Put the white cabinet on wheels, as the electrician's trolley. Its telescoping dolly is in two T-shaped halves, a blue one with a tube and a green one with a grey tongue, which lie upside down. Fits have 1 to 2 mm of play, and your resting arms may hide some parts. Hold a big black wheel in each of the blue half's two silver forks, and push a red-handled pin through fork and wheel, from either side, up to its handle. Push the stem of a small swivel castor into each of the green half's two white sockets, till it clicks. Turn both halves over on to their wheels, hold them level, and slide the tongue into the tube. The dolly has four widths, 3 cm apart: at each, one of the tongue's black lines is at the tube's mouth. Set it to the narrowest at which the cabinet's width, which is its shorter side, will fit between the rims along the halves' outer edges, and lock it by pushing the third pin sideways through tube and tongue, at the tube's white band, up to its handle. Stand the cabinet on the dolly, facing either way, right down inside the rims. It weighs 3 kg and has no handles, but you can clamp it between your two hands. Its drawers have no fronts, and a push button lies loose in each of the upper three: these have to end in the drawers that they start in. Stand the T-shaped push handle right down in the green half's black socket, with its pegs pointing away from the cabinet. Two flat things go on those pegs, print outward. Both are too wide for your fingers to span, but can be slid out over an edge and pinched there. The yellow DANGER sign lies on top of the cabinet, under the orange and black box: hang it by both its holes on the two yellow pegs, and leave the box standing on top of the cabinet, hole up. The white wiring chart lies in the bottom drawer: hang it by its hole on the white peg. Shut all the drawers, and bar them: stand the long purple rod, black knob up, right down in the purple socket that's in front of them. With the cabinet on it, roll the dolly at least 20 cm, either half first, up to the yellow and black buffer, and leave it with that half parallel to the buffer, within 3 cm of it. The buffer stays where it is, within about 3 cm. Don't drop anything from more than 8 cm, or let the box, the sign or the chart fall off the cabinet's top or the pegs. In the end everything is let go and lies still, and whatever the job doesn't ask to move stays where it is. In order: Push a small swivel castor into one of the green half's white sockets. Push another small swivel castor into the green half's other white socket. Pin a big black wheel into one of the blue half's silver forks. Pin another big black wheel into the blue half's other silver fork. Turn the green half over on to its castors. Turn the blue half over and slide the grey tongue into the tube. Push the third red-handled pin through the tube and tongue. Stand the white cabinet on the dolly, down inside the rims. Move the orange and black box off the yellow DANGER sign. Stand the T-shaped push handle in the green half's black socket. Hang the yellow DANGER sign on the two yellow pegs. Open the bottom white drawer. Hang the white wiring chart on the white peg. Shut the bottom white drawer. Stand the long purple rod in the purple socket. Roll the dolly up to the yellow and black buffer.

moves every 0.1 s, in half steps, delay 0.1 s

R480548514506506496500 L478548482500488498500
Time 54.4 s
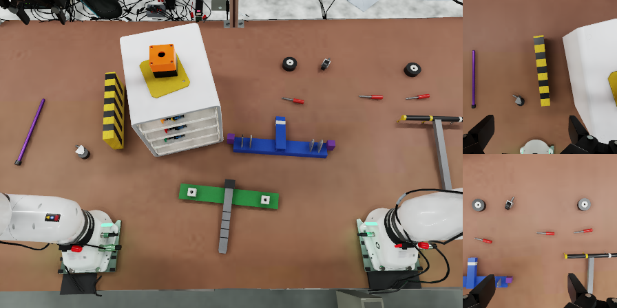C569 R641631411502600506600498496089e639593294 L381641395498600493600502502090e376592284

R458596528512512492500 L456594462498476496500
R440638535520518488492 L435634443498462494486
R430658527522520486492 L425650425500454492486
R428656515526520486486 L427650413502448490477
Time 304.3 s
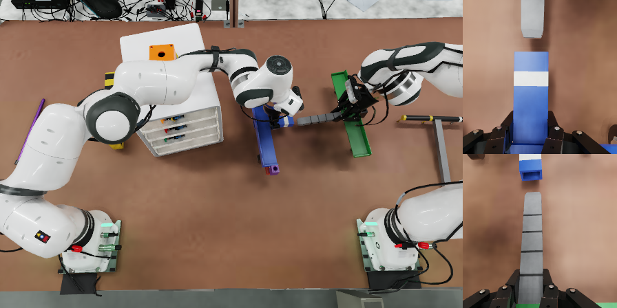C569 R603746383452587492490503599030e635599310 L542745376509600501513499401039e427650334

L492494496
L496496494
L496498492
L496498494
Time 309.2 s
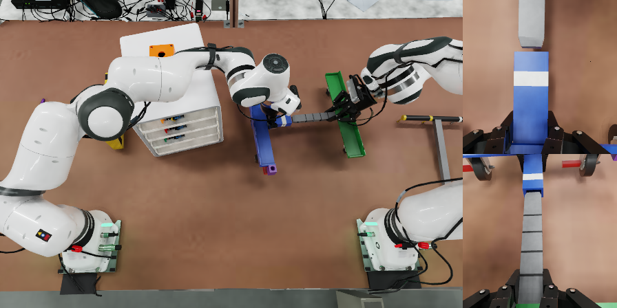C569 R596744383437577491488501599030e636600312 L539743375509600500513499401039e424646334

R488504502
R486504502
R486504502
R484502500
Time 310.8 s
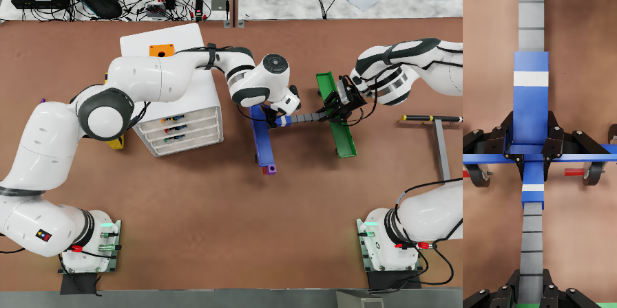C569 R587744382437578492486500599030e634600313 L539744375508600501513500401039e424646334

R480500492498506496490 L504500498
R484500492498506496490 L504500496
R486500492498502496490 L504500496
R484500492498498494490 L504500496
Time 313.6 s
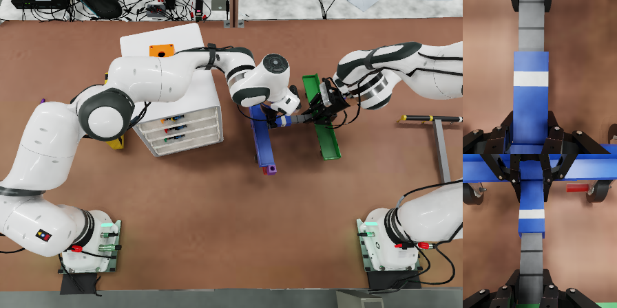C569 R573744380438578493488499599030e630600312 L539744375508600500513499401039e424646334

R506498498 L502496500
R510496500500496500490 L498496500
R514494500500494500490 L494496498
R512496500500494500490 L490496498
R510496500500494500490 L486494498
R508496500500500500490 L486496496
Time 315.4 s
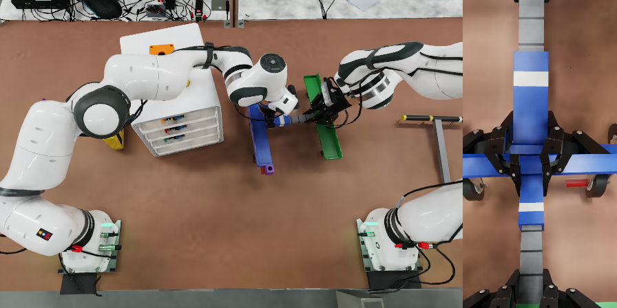C569 R574744380439579493488500599030e630600312 L537743375509600500513499401039e423645335

R502496502
R502498502
R502498502
R502498502
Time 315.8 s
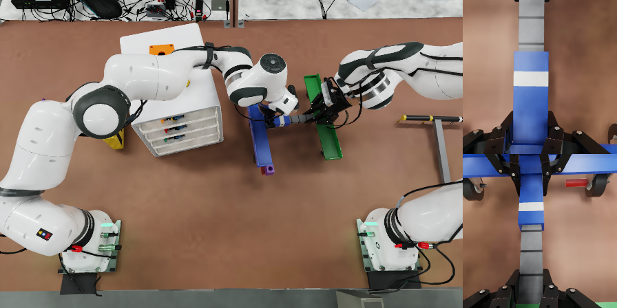C569 R574744380439579493488500599030e630600311 L537743375509600500513499401039e423644335

hold
hold
hold
hold
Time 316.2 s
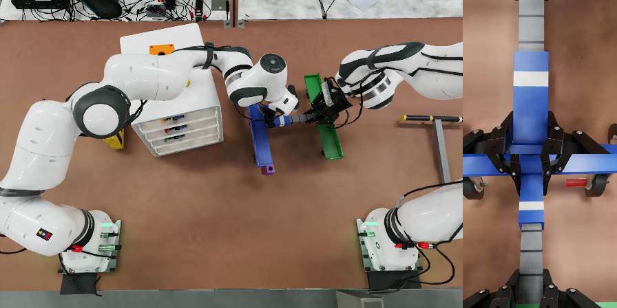C569 R575744380439579493488499599030e630600311 L537743375509600501513499401039e423644335

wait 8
R492498500500496500490 L506500502
R486498498500494500490 L510500502
R486498498 L510500502
R486500498 L508502502
R486500498498502500490 L506502502
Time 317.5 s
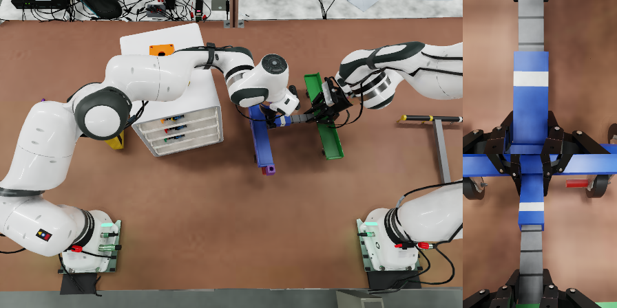C569 R575743381439579493487499599030e630600311 L538743375508600501513500401039e423644334

R486500498498508500490 L504502502
R486500498498508500490 L504502502
R486500498498508502490 L504502502
R486502496498504502490 L504502500
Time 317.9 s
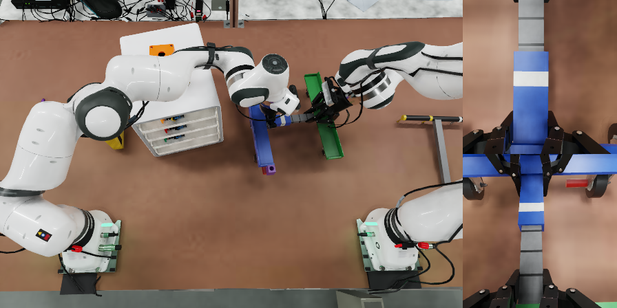C569 R575743381439579493487498599030e630600311 L538743375508600502513500401039e424645334

R486502494498500502490 L504504500
R486502494 L504504498
R486502494
R488502496
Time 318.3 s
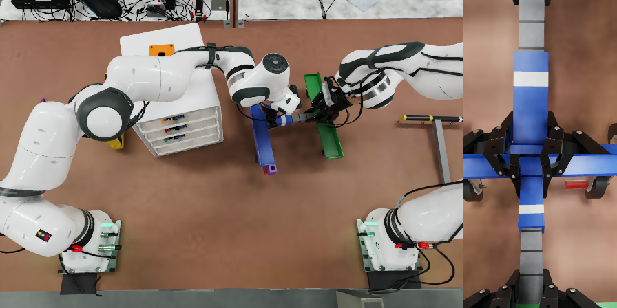C569 R574743381439579494487498599030e630600311 L539743375509600501514500401039e424645334

R488502496
R488502496 L496502500
R490502496
R492502498 L496502500
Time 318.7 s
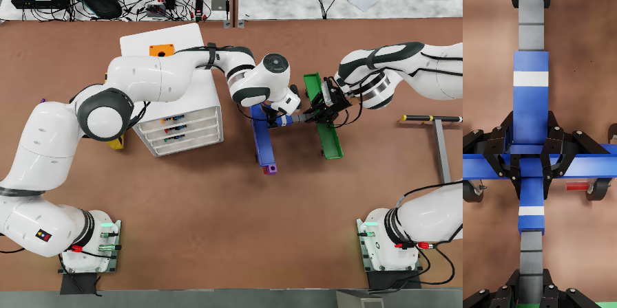C569 R574743381439579493487498599030e630600311 L539743375509600501513500401039e424646334

R492502498
R492502498
R494502498
R494502500
R496502500
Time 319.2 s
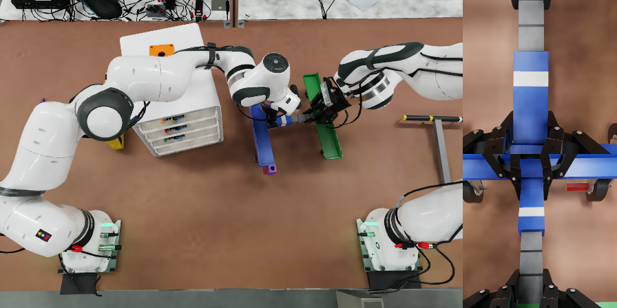C569 R573743380439579493487499599030e630600311 L539743375508600501513499401039e424646334

R496502500
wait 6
R504502502500498500490 L496500502
R508500502500494500490 L492500502
R508500502 L494500500
R508500502 L494500500
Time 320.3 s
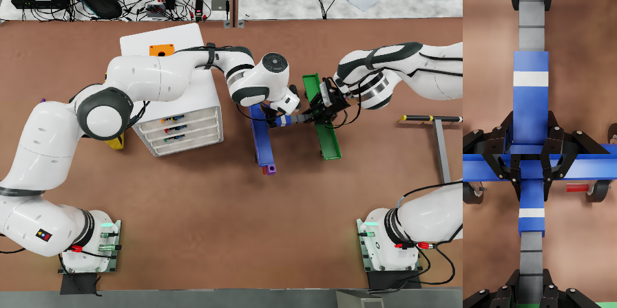C569 R573743380438578493487499599030e630600311 L538743375509600500513499401039e424646335

R510500502500500500490 L494498500
R510500502500506498490 L496498500
R512500500500506498490 L496496500
R512500500500506498490 L496496498
R512500500500504498490 L496496498
R512500500500500498490 L496496498
R512500500 L496496498
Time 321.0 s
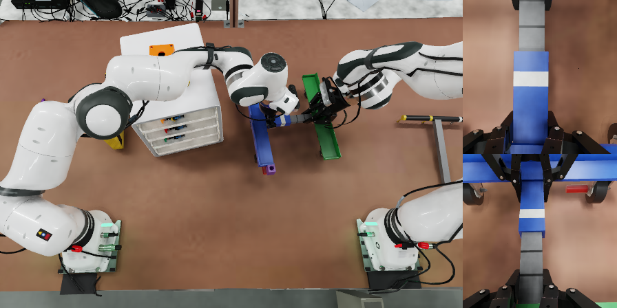C569 R572743380438578493488499599030e630600312 L538743375509600500513498401039e423646335

R512500500 L496496500
R512500502 L498496500
R512500502 L498496500
R510500502
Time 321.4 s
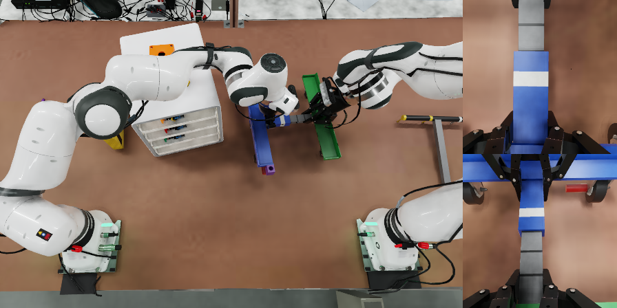C569 R573743380438578493488500599030e630600312 L538743375509600500513499401039e423645335

R508500500 L502496500
R506500500 L502496498
R506500498 L504498498
R504500498 L504498500
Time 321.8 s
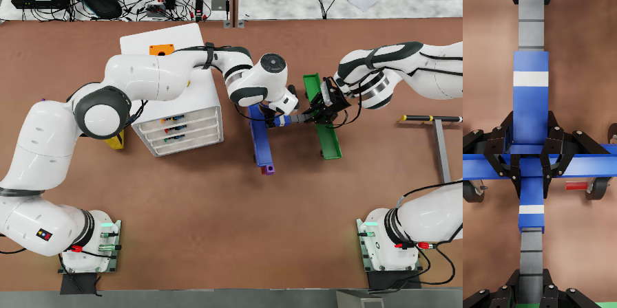C569 R573743380438578493488500599030e630600312 L537743375509600500513499401039e423645335

L504498500
L504498500
L504498500
L504498500
L504498502
hold
R498498498500498500490 L504498502
R492500498500494500490 L504498502
R492500498 L504498502
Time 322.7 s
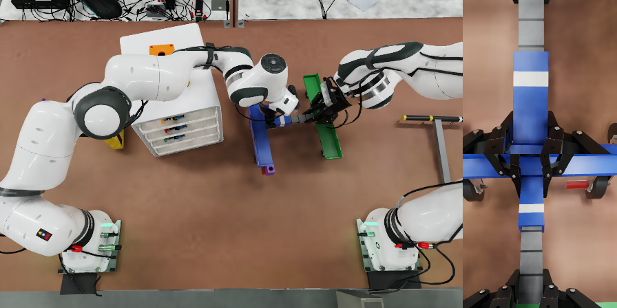C569 R574743380439579492487500599030e630600312 L537743375509600500513499401039e423645335

R490498500 L504498504
R490498500500502502490 L502498506
R490498500500510502490 L502498506
R488500500500508502490 L502500504
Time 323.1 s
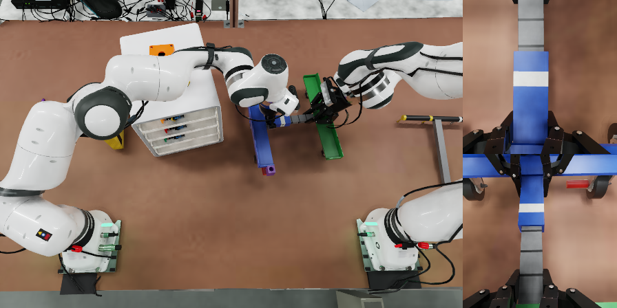C569 R574743380439579492487500599030e630600311 L538743375509600501513499401039e423645334

R488500500500508502490
R488500498500504502490
R488500498500500502490
R488500498
R488500498
R488500498
R488500498
R488500498
R488500498
R488500498
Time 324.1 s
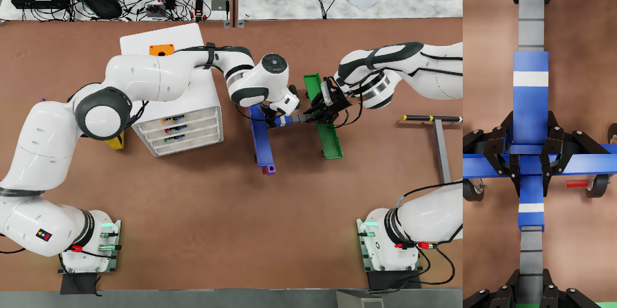C569 R574743380439579493488500599030e630600311 L538743375508600501513500401039e424645334

R488500498
R490502498
R492502498
R494502498
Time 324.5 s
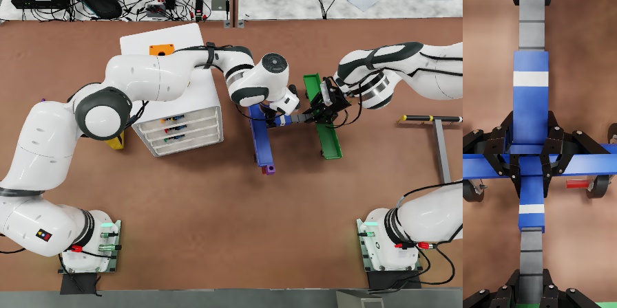C569 R573743380439579493488500599030e630600311 L538743375508600501513500401039e424645334

R494502500 L502504498
R494502500 L502504498
R496502500 L502504498
R496502500 L502502498
L502502498
